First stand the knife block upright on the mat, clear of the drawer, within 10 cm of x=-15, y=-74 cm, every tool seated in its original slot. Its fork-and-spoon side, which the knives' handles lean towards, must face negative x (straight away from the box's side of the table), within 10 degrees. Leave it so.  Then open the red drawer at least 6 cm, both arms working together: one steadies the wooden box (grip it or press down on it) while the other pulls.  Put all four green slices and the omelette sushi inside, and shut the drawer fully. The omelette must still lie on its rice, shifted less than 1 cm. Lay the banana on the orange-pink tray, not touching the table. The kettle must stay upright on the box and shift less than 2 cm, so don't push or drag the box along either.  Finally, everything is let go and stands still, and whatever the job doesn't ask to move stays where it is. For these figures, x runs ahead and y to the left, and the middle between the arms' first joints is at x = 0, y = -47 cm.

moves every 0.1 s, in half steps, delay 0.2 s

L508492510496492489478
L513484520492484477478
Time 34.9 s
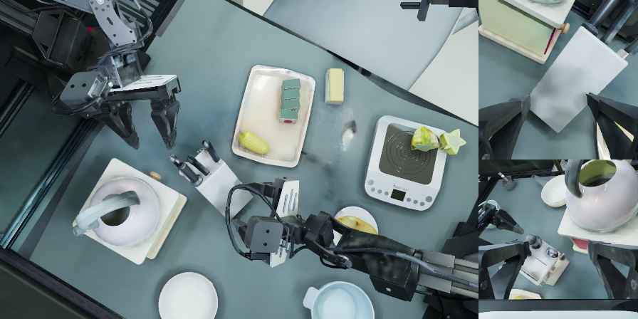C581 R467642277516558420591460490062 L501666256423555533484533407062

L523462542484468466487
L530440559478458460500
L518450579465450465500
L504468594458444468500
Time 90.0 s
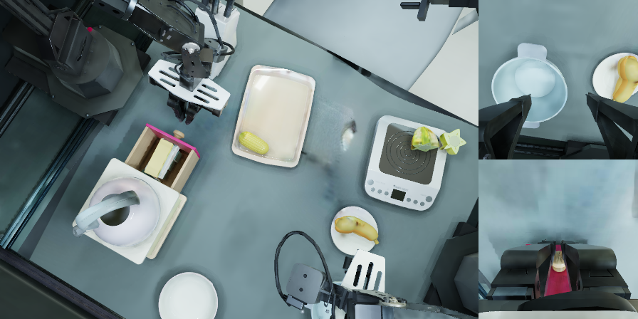C581 R474676299484595473412498547004 L548664217501600500469501405061

hold
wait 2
R493500488
R490502478
R485502469
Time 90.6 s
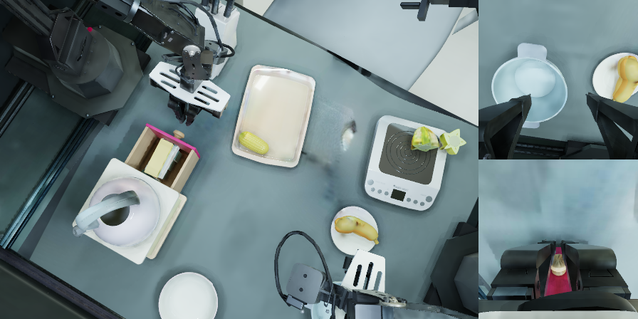C581 R473677299484595473412498547004 L548664217501600500469501405061

R486500467
R482498462
R477498458
R474496453
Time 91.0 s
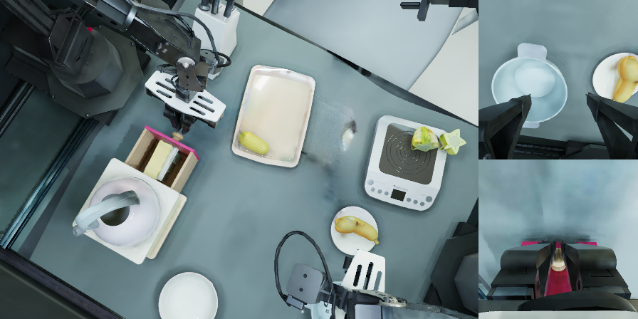C581 R471677294483595474412497547004 L548664217501600500469501405061

R475496450
R475496450
R475496450
R484494467
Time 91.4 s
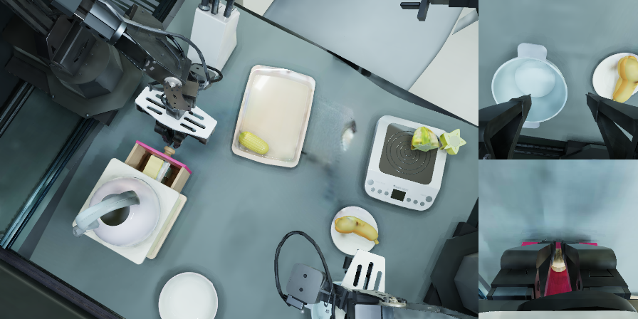C581 R467678286483595474412497547004 L548664217501600500469501405061

R486494471
R489494472
R487494468
R489496476
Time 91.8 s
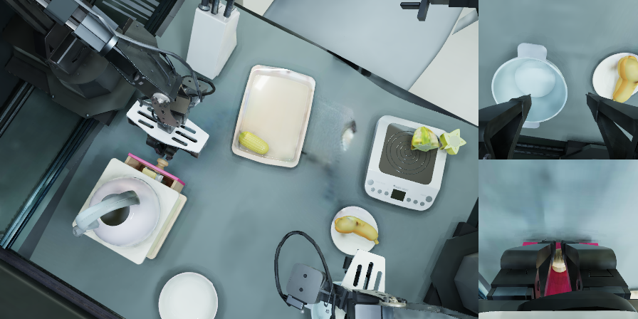C581 R463678280483595475412497547004 L548664217501600500469501405061

R494496481
R497494481
R497496481
R499496485
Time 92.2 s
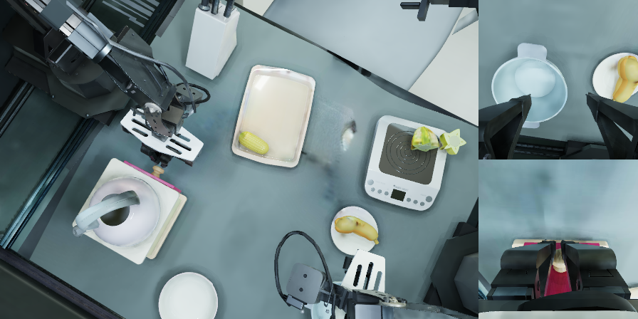C581 R461678277483595475412497548004 L548664217501600500469501405061

R499494482
R498494480
R498494480
R502494483
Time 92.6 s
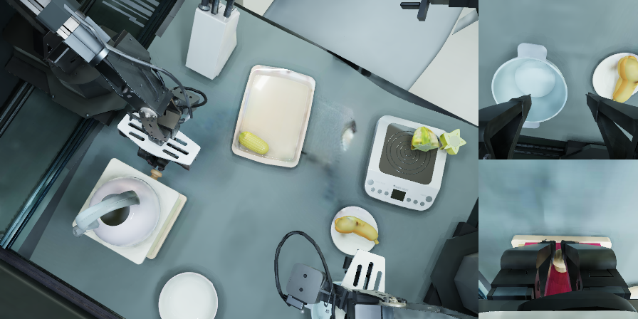C581 R460678275483595475412497547004 L548664217501600500469501405061

R505494488
R508494489
R508494489
R508492489
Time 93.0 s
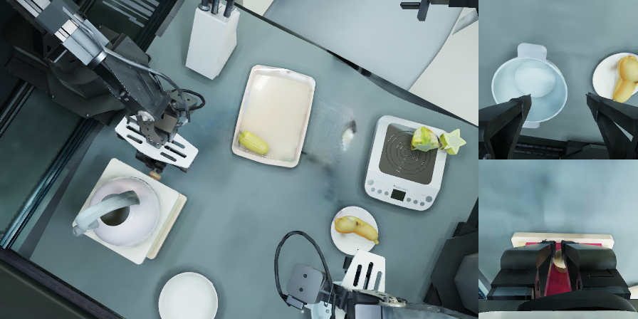C581 R459678274483595475412497547004 L548664217501600500469501405061

R508492489
R504492491
R505494493
R504496495
hold
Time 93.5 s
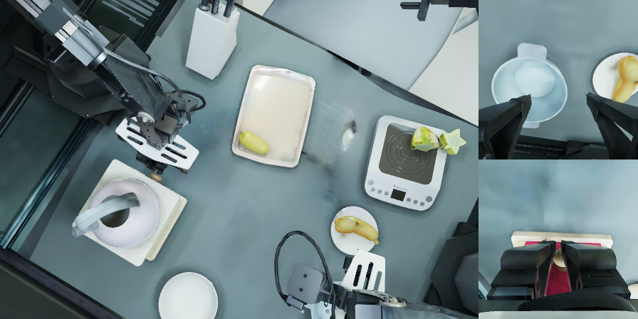C581 R459678274483595475412497547004 L548664217501600500469501405061

hold
hold
R506490515 L510508518
R512480530 L518514533
R512460551504506495540 L529520553
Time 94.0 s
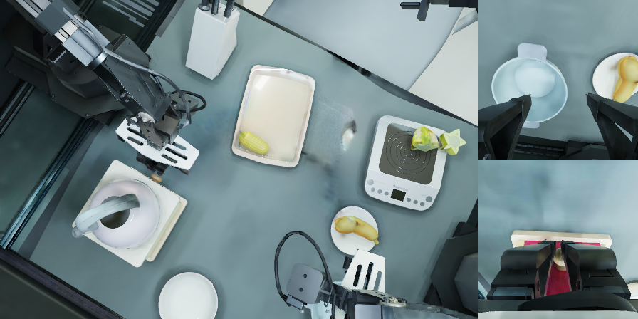C581 R460677273484595474412497547004 L549664218501600500469501405061

R508444569508512493540 L533520564
R495428578513522491540 L536522567
R488420582518528490524 L537524568
R484422579519530489512 L537524568
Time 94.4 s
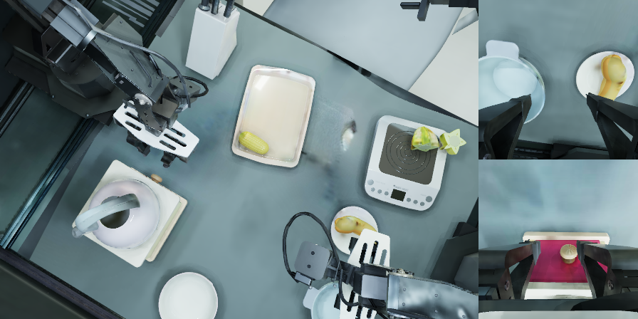C581 R460667281485596477415499553050 L554668228501600500469501405061

R484426575517528489500 L538524566
R490446560514520492500 L534528559
R495460546511512494500 L530532550
R500482530508506498500 L520536532
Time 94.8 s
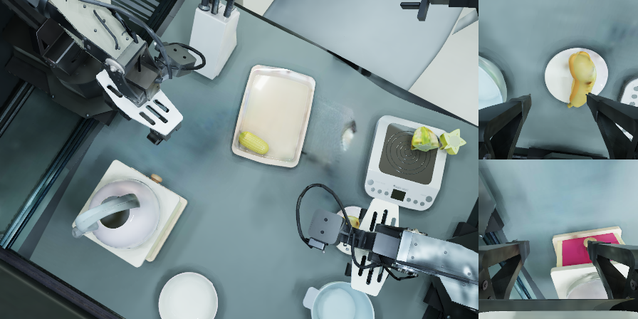C581 R457654292487598487426499567062 L560673240501600500468500405061

R503494521505502497500 L514542517
R506502515 L507544505
R505502513 L505544502
R504504511 L504542500
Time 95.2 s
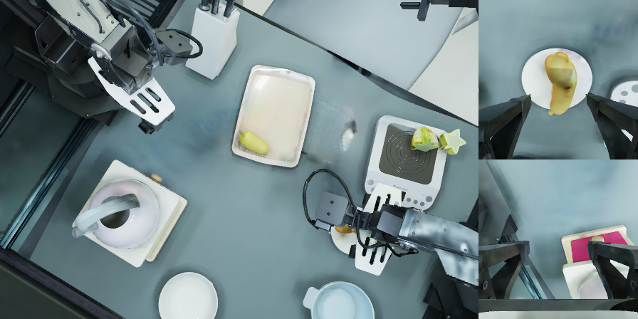C581 R456651294488599490428499570062 L562678244500600500468500405061

R504504511 L506540499
R503504510 L506526499
R501504506 L506514499
R500504504 L504506500
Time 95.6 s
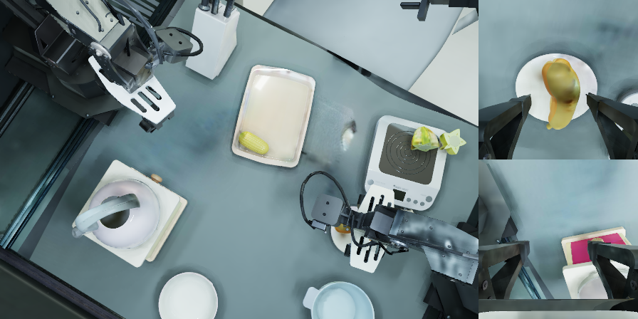C581 R457651295489599490428499569062 L562684244500600500468500405061

R499504503 L506506499
R499502503 L504504498
R498502501
hold
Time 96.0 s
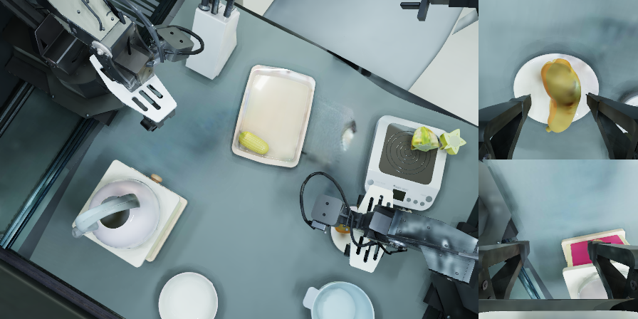C581 R457651295490599490428499569062 L563685244500600500468500405061

hold
L503500501500500500460
L502500499500500500460
L500500500500500500472
L500500500500500500489
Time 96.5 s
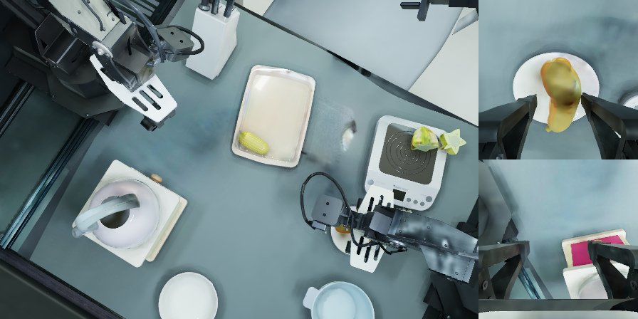C581 R457651296489599491428499569062 L563686244501600500468500405032

L498500501500500500490
L498500501500500500490
L498500501500500500490
L498484501
L498468501
L498446501
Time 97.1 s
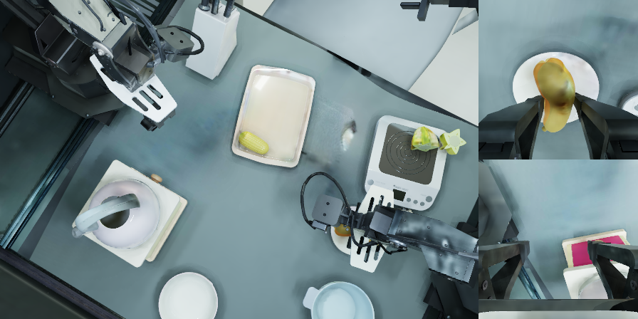C581 R457652296489599491428498569062 L563686244501600500468500405030

L493432504
L491438505
L491448505
L491468505
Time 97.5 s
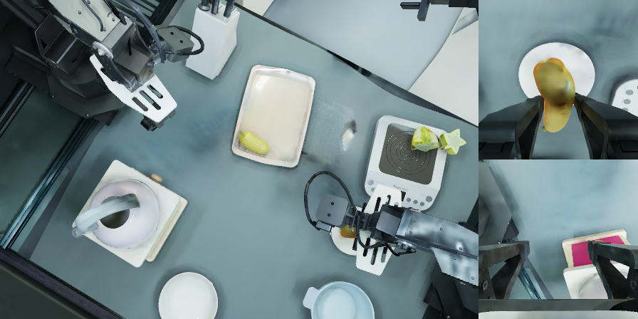C581 R457652296489599491428498569062 L564677243502600499468500405030

L491480505
L491488505
L490488503
L491488505
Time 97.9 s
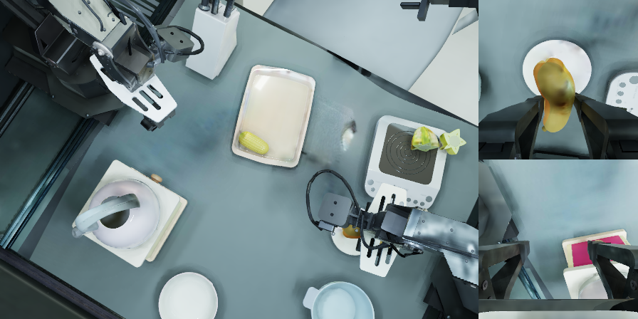C581 R457652296489599491428498569062 L564674243503600499468500405030

L491488505
L492492502
L496496502
hold
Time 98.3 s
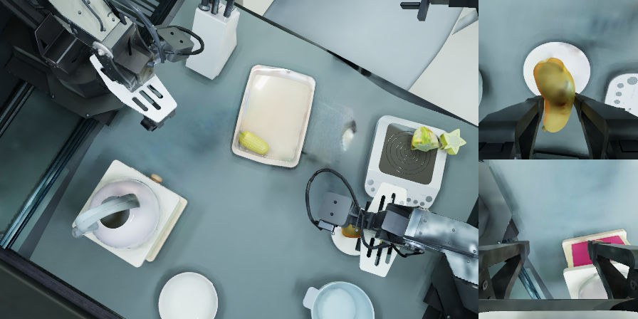C581 R457652296489599491428498569062 L563673244501600500468500405030

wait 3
L489494517500508500490
L477488533500514500490
L461484562500526500490
L451480581499534498490
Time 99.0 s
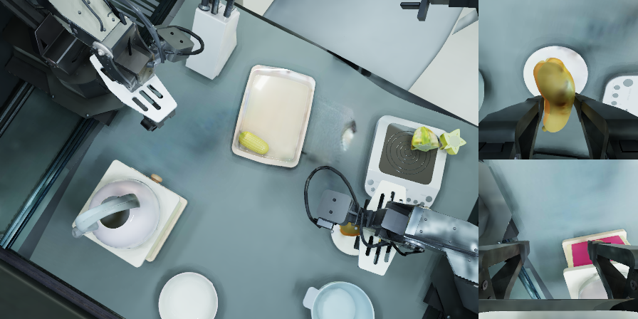C581 R457652296489599491428498569062 L561671246500600500466500406030

L442484598499538498490
L438490603499540498490
L434498604499542498490
L434502604499542498490
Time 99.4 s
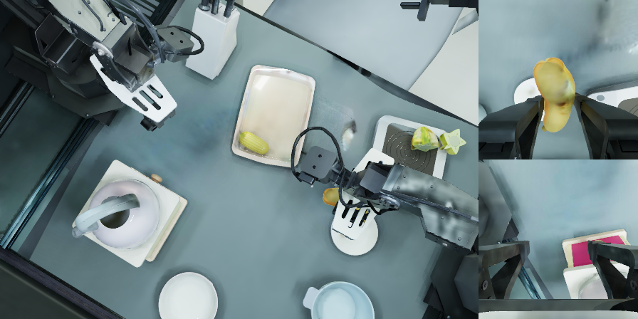C581 R457652296489599491428498569062 L551668263500600500446500416030

L434506604500540500490
L433506603500540500490
L434506604500540500490
L434506604500540500490
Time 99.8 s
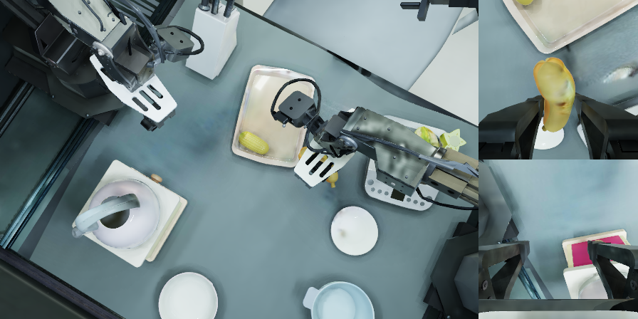C581 R457652296489599491428498569062 L539669281500600500426500433030

L433506603500540500490
L435508602502540499490
L448518583502532499490
L460528565500524500490
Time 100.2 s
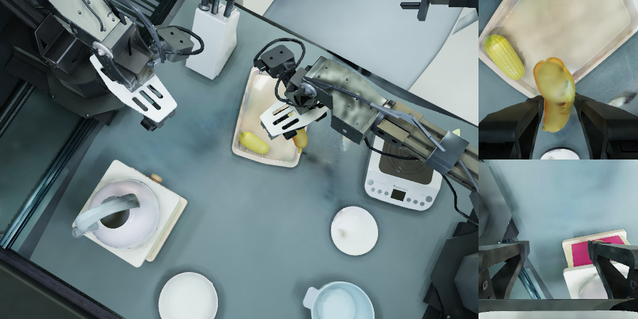C581 R457652296489599491428498569062 L527671300501600499412500453030

L478542539501514502490
L488552520501508502490
L493546508
L496540502
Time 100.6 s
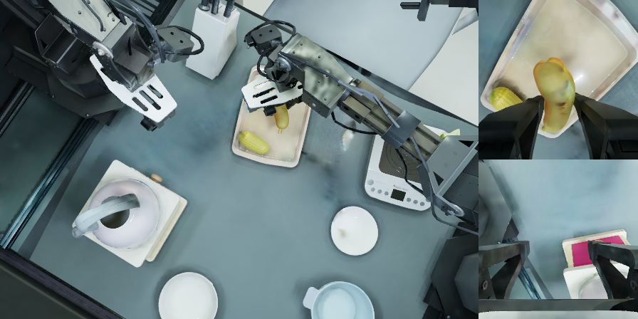C581 R457652296489599491428498569062 L523677308501600499407501462030

L499532498
L503528496
L503518496
L503508496
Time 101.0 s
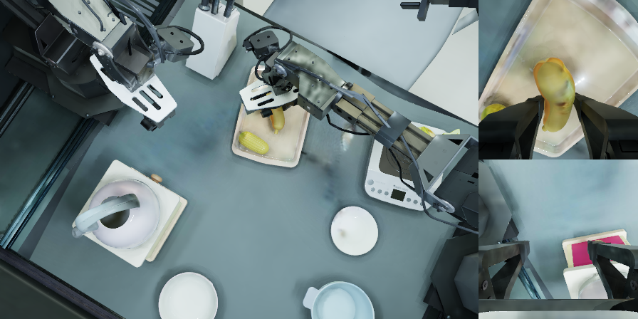C581 R457652296489599491428498569062 L522684309500600500407500463030

L503502496
L503502496
L503502496
L503502496
hold
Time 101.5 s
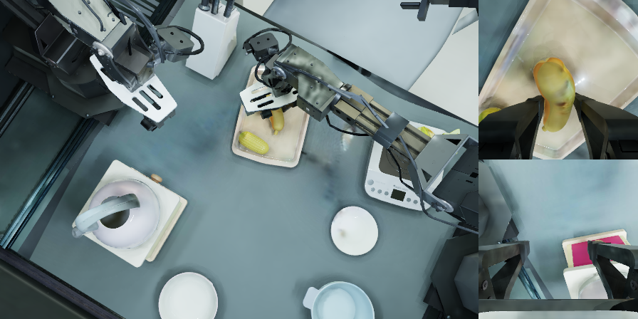C581 R457652296489599491428498569062 L522686309500600500407500463030

hold
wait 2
L502496499500500500529
L499498498500500500529
L500496500500500500519
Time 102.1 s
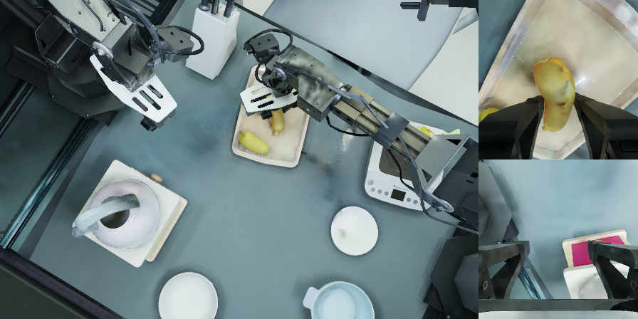C581 R457652296489599491428498569062 L522686308501600500407500464038

L499494503
L497494504
L496494502
L496494502
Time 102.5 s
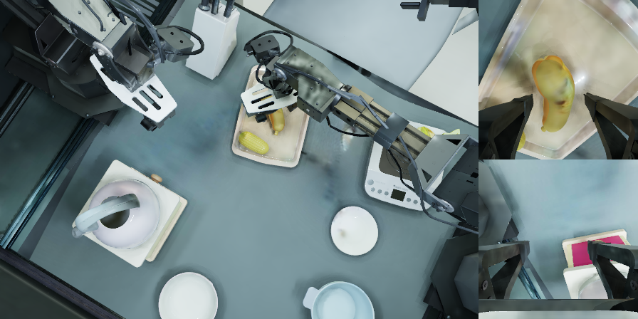C581 R457652296489599491428498569062 L523686308501600499407501464057

L497470504
L497446504
L504410500
L509380495
L537374480
L562384468
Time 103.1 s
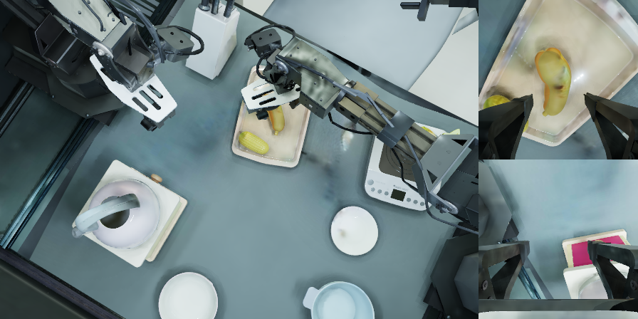C581 R457652296489599491428498569062 L523677308502600498407501464057

L581402460
L588418456
L571444463
L553462471
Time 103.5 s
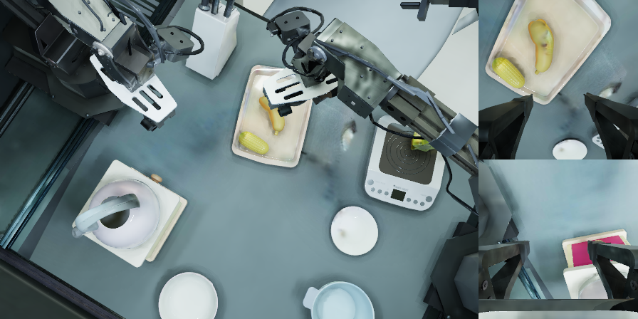C581 R457652296489599491428498569062 L533657302500600500407500464057

L530486484
L514498492
L507506496
L504508500
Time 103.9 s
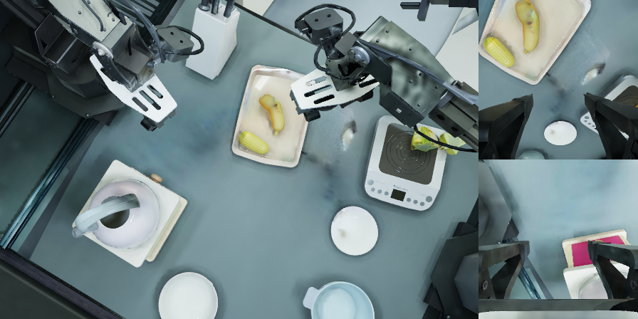C581 R457652296489599491428498569062 L541650298500600500407500464057

L506508499
L504508500
L504506498
L503504501
hold
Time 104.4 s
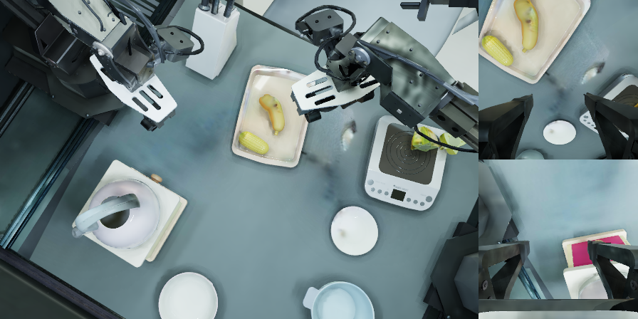C581 R457652296489599491428498569062 L541650298500600500407500464057

hold
hold
hold
hold
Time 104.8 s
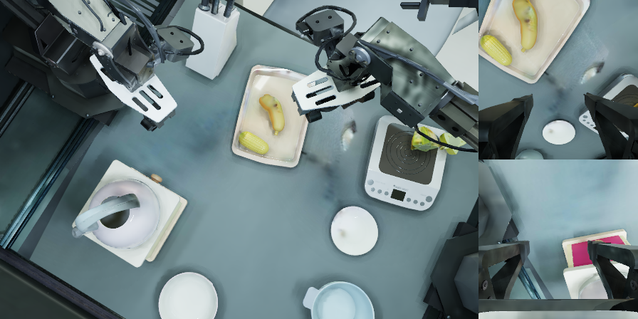C581 R457652296489599491428498569062 L542650298500600500407500464057

hold
hold
hold
hold
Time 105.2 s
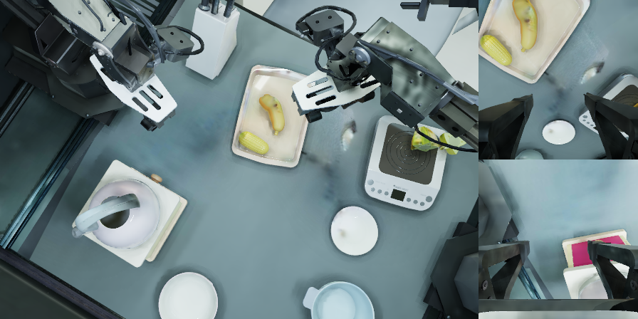C581 R457652296489599491428498569062 L542650298500600500407500464057

hold
hold
hold
hold
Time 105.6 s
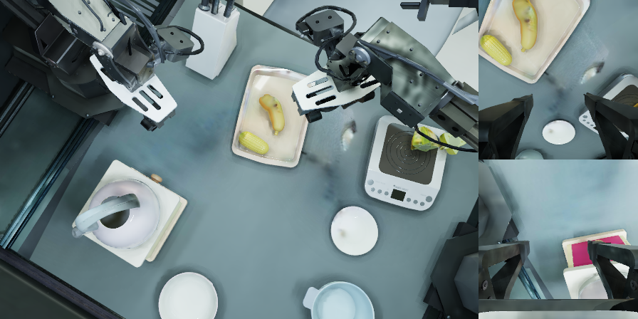C581 R457652296489599491428498569062 L542650298500600500407500464057

done
